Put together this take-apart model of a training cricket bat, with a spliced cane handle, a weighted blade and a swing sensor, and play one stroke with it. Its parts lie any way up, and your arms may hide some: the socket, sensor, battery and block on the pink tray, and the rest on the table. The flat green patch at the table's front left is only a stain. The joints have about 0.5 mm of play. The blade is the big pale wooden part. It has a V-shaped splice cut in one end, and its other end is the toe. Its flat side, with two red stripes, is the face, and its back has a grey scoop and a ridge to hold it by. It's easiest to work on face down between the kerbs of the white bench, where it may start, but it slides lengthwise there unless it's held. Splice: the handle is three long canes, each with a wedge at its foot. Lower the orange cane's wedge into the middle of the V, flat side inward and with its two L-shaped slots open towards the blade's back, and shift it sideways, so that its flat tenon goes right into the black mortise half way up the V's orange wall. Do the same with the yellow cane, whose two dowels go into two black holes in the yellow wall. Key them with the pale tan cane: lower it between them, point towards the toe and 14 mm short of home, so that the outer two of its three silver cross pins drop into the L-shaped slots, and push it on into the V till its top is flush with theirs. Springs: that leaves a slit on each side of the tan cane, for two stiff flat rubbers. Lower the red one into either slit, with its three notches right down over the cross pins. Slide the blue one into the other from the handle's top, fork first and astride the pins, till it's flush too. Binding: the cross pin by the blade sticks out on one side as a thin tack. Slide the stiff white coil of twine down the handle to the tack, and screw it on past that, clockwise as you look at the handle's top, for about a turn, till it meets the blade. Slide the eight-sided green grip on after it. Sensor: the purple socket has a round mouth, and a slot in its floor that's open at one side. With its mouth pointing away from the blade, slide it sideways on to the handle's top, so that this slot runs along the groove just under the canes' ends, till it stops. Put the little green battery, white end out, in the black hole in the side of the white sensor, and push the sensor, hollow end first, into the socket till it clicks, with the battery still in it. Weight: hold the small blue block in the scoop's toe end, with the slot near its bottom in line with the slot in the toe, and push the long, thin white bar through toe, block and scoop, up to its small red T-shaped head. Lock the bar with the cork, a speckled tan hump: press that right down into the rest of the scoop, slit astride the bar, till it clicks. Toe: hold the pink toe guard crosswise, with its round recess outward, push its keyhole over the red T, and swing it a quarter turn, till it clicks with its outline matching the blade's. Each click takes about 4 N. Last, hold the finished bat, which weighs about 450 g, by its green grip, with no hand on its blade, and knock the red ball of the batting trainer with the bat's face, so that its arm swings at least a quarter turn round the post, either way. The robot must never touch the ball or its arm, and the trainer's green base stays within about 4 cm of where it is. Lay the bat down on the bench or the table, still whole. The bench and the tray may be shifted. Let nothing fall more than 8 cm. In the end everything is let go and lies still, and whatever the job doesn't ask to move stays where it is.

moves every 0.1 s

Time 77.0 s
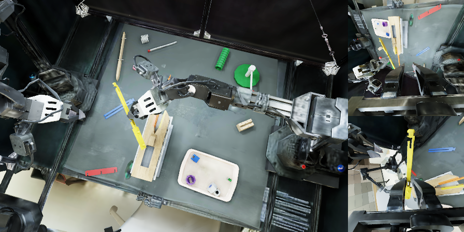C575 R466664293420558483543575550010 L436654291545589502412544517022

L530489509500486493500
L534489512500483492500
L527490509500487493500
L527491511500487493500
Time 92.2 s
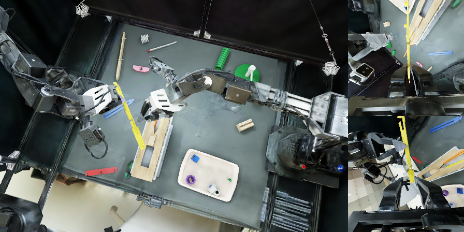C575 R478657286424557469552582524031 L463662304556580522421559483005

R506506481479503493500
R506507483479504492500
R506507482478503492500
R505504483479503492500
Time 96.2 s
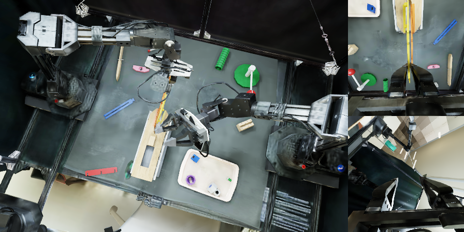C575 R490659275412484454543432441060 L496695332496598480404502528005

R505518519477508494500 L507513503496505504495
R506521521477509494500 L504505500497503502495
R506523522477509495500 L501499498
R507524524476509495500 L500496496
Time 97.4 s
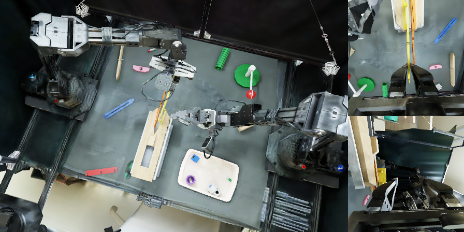C575 R499677297403476499523404486060 L498698332492597477405499530005

R508522510490504498500 L500496499
R507520508491503499500 L500496499
R507519507492503499500 L500496499
R505515504494502499500 L500496499
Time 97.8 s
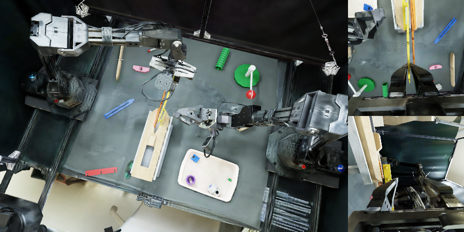C575 R501681300403476505523403491060 L497698332492597477405500530005

R504514503495501499500 L500497499
R505515504495501498500 L500497499
R505516504494502498500 L500497499
R505516505493502498500 L499498500
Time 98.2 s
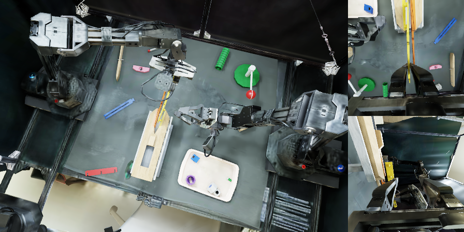C575 R502683302403477509523403494060 L497698332492597477405500531005

R505515503494502499500
R504512501496500499500
R503510499496500499500 L500498499
R502509498497499499500
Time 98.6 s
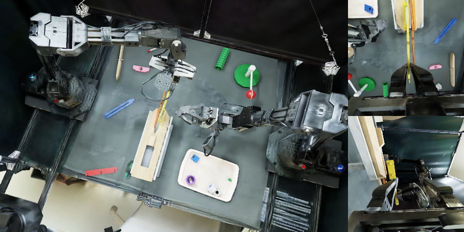C575 R503684303403477510523403495060 L497698332493597477405500531005

R502510499497499499500
R502509499497499499500
R501509498497499498500
R501509499497499498500
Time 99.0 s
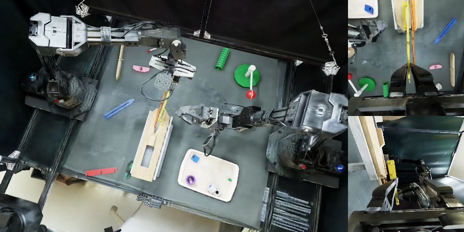C575 R503684302403477510523403495060 L497697332493597477405500531005

R502509499497500499500
R502508499497499499500
R502508499497499499500
R502508498497499499500
R502508499497500499500
R502508499497499499500
R501508498497499499500
R501508498497499499500
R502508498497499499500
R502509498497499499500
R502509498497499499500
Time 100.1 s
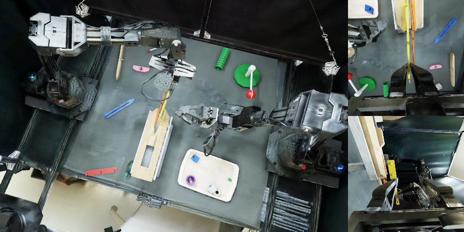C575 R503684303403477510523403495060 L497697332493597477405500531005

R502509498497499498500
R502509498497499498500
R501509499497499499500
R502508499497499499500
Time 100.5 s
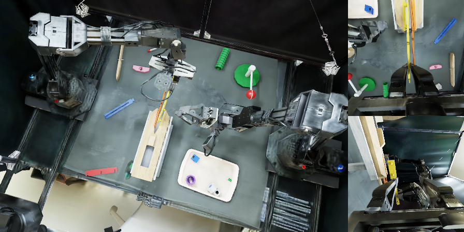C575 R503684303403477510523403495060 L497697332493597477405500531005

R502508499497500499500
R502508499497500499500
R502508498497499499500
R501508498497499499500
R501508498497499499500
R502508498497499499500 L498502499
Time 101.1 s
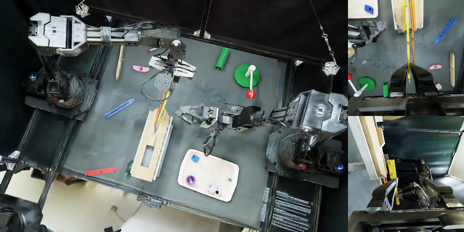C575 R503684303403477511523403495060 L497698332493597477405500531005

R502508497497499499500 L496503498500500499495
R502508497497499499500 L497502498
R501508498497499499500 L498500497
R501508498497499499500 L498500497
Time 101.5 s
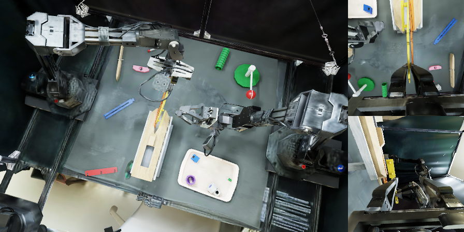C575 R503684303403477511523403495060 L496698332493597477405501530005

R502508497497499499500 L498501497499501499495
R502508497497499499500 L499500496
R502508497497499499500 L499500497
R501508498497499499500 L500500498
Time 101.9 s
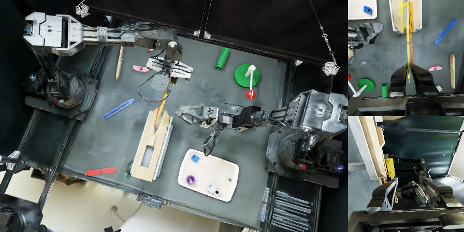C575 R503685303403477511523403496060 L495699331494597476405501530005

R501508498497499499500
R501506498
R501506498
R501506498
R501506498
R501506498
R501506498
R501506498
R501506498
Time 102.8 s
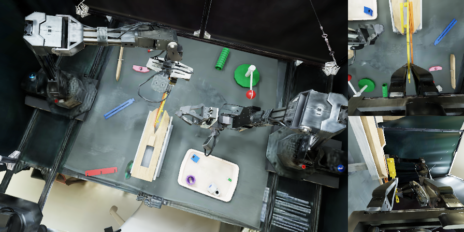C575 R503685303403478511522403497060 L495699331494597476405502531005

R501505498
R501503499
hold
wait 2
L500503500
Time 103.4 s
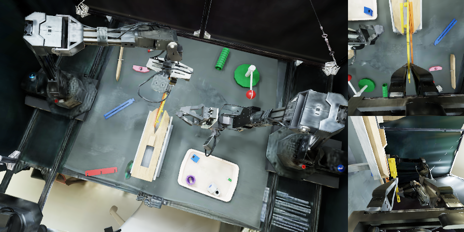C575 R503686303403478511522402498060 L496699331494597476405502531005

L501505500
L500508500
L499510500
L499511500
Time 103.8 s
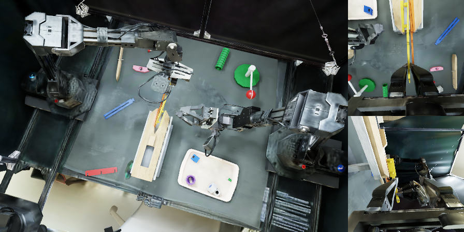C575 R503686303403478511522402498060 L496700331495597476405503531005

L499512500
L499510500
L499508500
L498507500
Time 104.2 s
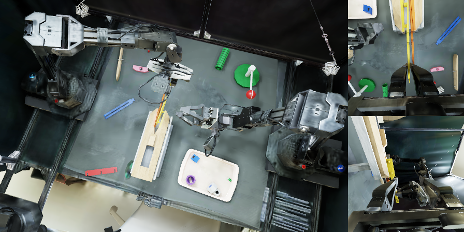C575 R503687303403478511522402498060 L496701331496597476405503531005

L498507500
L498507500
L499506500
L499506500
L499506500
L499506500
L499506500
L499506500
L499504500
L499503500
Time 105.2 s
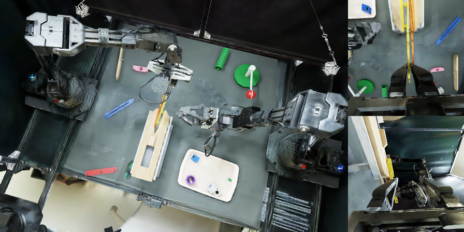C575 R503687303403478511522402498060 L496702331495597476405502531005

L499502500
L499502500
L499502500
L500502500
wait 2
L499502499
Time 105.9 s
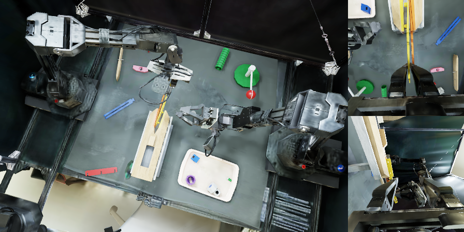C575 R503686303403478511522402498060 L496703331494597476405502531005

L499505498
L499505497
L499504497
L500504497
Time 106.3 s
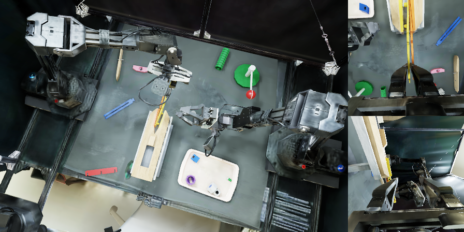C575 R503686303403478511522402498060 L495704330494597476405502531005

L500503498
L499503498
L499503498
L500502498
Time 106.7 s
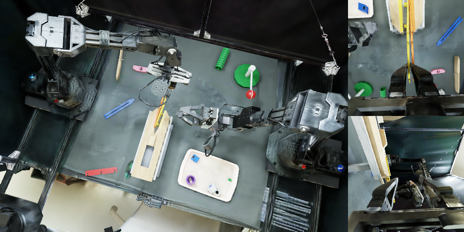C575 R503686303403478511522402498060 L495706330494597476405502531005

L500501498
hold
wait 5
L499500500500498500495
L499500501501497500495
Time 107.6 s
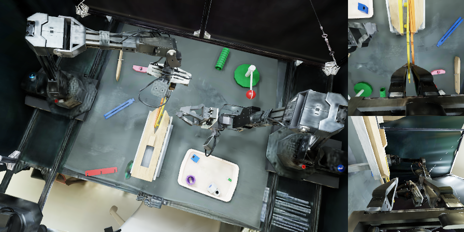C575 R503686303403478511522402498060 L495706330494597476405502530005

L499499501501496499495
L499498501500497499495
L499498501
L500497502
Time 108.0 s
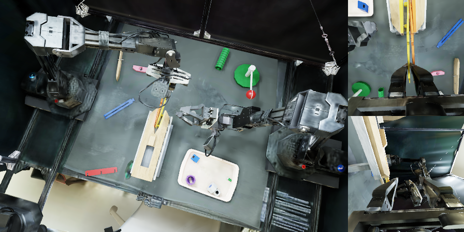C575 R503686303403478511522402498060 L494707329494597476404501528005

L500497502
L500497502
L500497502
L500497502
L500497502
L500497502
L500497502
L501497502
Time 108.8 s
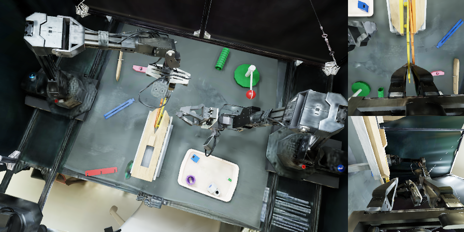C575 R503686303403478511522402498060 L494707329495597476404502528005

L501498502
L501499502
L501499502
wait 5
L500498501501499499495
L500498502
hold
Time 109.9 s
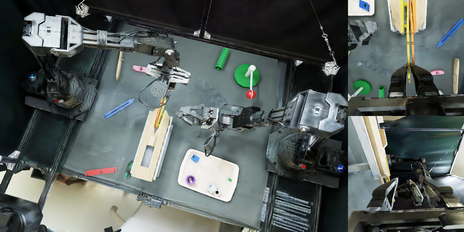C575 R503686303403478511522402498060 L494706330496597477404503527005

L500501501
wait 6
L500502501
L500502501
L500503500
L500504500
L500504500
L500503500
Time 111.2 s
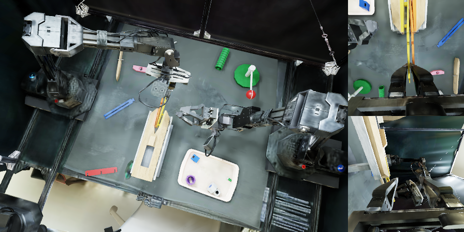C575 R503686303403478511522402498060 L495706330497597477404503527005

L499503500
L499503500
L500503500
L500503500
L500503500
L500503500
L500503500
L500503500
L500503500
L500503500
L500502500
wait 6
L500500499
L500499499
L501499498
L501498498
L503498498
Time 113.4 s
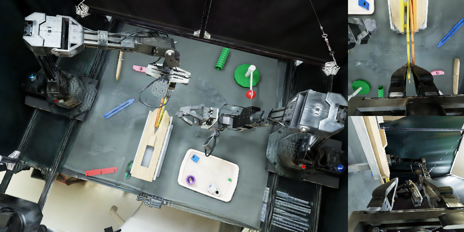C575 R503686303403478511522402498060 L495707330496597477404502526005

L503498498
L505497498
L505497498
L505497498
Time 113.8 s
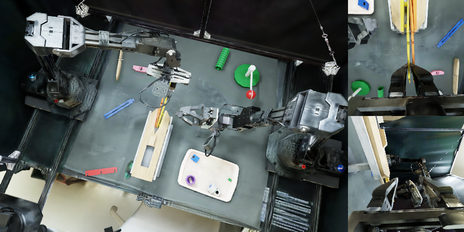C575 R503686303403478511522402498060 L495707330495597477404501526005

L506496498
L506496498
L505496499
L505496499
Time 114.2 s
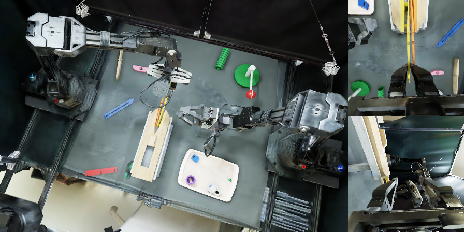C575 R503686303403478511522402498060 L495707330495597477404501527005

L505496499
L505496499
L504496499
L504496499
L504496499
L504496499
L504496499
L504496498
L503497498
L503497499
L502498500
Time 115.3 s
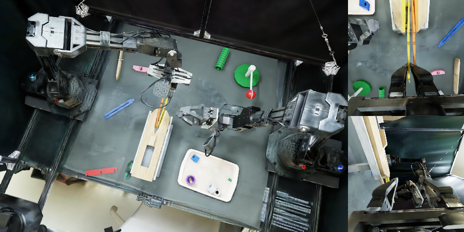C575 R503687303403478511522402498060 L496706330495597477404502527005

L502498500
L501498500
L501498500
L501498500
L501498500
L501498500
L501498500
L501498500
hold
hold
hold
L501499498
L501500499
hold
L500500499
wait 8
L500501499500499500496
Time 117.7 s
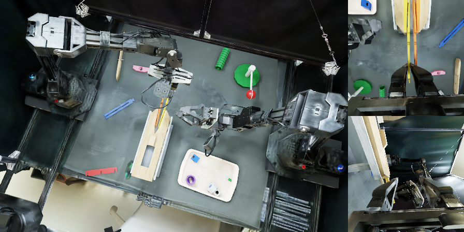C575 R503687303403478511522402498060 L496706329496597477403502526005

hold
hold
hold
hold
